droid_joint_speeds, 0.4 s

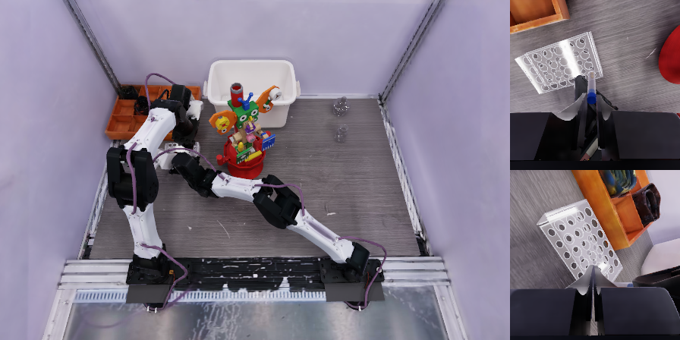R joints 61 157 128 7 26 -36, 416 262 47, 79 52 -34, 59 -46 67, 0. L joints -10 115 98 -54 2 5, 423 234 106, 32 -8 -94, -25 -97 0, 11. Camera -171 7 968, 49 -1 -87, -1 -100 0

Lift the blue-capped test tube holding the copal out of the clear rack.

[0.01, -0.02, 0.01, -0.03, 0.01, 0.00, 1.00, 0.00, 0.00, 0.15, -0.15, 0.00, 0.00, 1.00]
